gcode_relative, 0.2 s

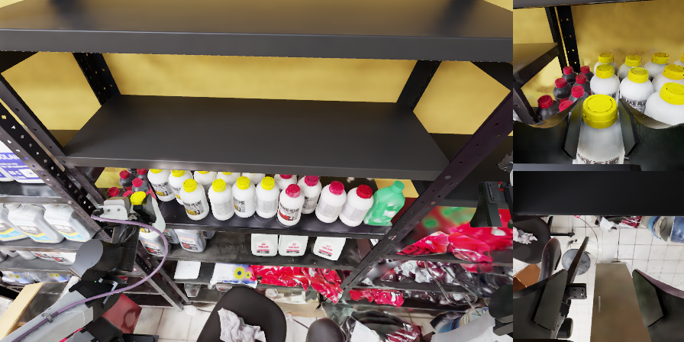R 275 -563 195, 46 1 -89, 1 -100 -1, 87. L 319 356 177, 96 13 25, 15 -99 -4, 47. Camera -49 9 703, 68 3 -74, 5 -100 0

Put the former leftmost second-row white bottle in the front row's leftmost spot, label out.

T2 G91 G1 X24.7 Y0.0 Z-14.9 A0.3 B0.9 C2.3 S2.8
